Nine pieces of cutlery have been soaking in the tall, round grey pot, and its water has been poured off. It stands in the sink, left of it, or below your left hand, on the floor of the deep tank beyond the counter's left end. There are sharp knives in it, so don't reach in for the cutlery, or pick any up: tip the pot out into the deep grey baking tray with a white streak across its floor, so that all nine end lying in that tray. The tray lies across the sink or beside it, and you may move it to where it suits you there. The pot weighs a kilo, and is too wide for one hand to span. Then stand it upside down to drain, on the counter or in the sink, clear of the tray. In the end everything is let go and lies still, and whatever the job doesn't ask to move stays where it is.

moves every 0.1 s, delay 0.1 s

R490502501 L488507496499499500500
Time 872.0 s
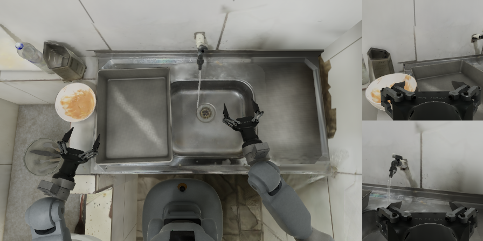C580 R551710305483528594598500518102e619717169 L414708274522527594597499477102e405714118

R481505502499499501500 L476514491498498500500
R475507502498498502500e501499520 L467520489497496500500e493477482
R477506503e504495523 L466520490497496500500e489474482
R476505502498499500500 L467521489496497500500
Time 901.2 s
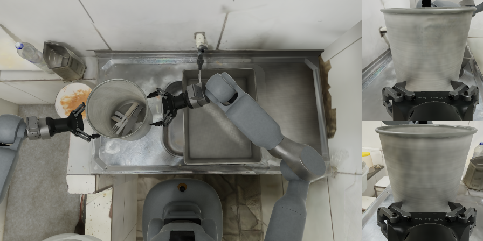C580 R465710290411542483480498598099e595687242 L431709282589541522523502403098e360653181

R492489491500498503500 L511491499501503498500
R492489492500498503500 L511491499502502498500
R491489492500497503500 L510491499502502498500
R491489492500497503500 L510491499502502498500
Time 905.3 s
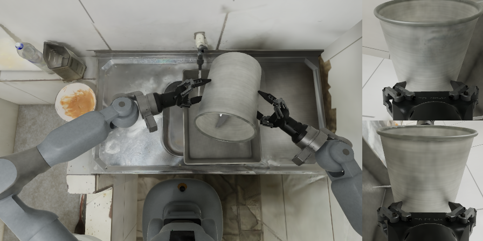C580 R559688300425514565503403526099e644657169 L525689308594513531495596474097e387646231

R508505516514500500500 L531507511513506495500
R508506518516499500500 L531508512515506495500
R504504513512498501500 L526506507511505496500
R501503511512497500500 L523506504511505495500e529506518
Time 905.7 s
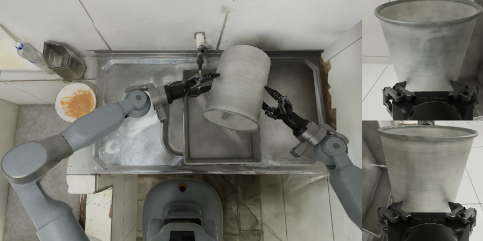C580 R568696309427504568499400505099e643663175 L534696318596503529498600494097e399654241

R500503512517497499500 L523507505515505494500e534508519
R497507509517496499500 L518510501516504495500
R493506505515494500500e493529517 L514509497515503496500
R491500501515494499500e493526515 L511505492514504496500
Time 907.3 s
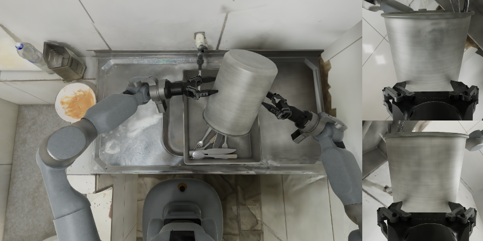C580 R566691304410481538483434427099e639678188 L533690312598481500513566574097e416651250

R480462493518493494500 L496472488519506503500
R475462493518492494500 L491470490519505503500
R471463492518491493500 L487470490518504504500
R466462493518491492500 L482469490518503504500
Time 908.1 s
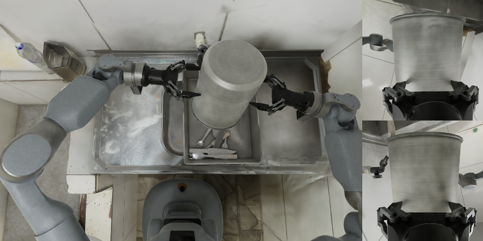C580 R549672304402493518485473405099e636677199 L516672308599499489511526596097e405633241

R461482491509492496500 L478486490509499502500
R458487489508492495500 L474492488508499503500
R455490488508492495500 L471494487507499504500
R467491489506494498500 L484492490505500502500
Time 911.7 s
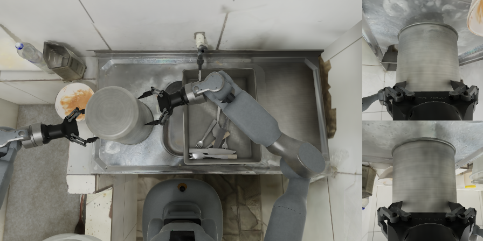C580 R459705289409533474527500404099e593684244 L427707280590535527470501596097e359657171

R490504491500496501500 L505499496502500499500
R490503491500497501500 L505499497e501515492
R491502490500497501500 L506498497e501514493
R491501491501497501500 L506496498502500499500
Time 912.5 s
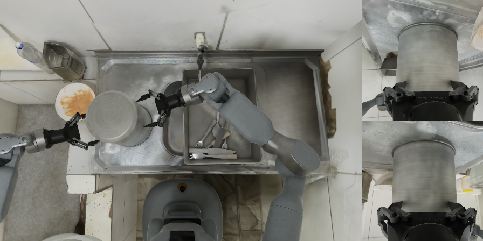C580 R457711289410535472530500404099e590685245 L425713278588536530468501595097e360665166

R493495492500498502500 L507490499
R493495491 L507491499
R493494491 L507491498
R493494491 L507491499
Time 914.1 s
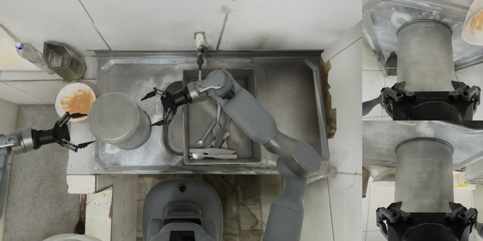C580 R464708290410529469533500406101e593685244 L418707276588538528470500595101e361669162

R528478501500510500500 L478476485500490500500
R527476495500510501500 L486473483502490499500e511527463
R518480490501508501500 L494476484502493500500e508511470
R508489491501503500500 L500488489
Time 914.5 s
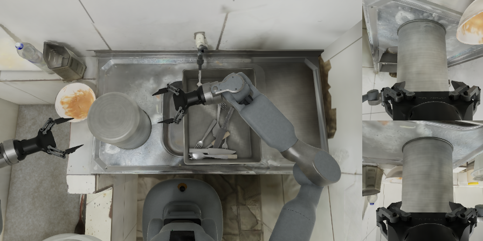C580 R474700291406529482519500402101e604683238 L410697270583538540456500590101e364680151

R503495496 L502496496
hold
hold
hold
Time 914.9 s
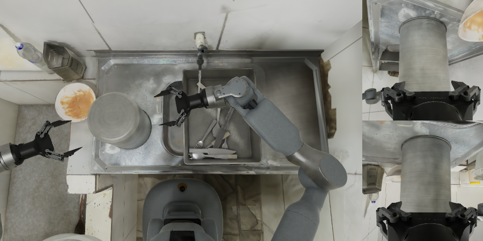C580 R475699290406529482519501402101e607683236 L410696269583538541456500590101e365681149

hold
hold
hold
hold
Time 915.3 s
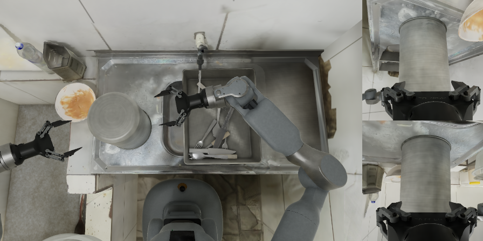C580 R475699290406529482519501402101e607682236 L410696269583538541456499590101e365681148

hold
hold
hold
hold
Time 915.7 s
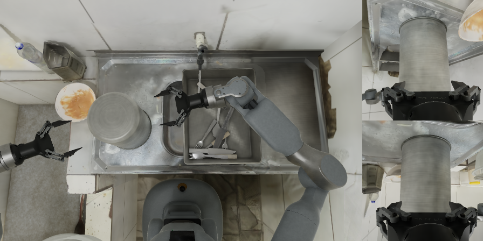C580 R475698290406529482519501402101e607682236 L410696269583538541456499590101e365681148

hold
hold
hold
hold
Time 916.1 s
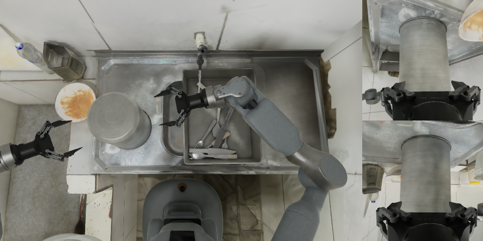C580 R475698290406529482519501402101e607682236 L410696269583538541456499590101e365681148

done
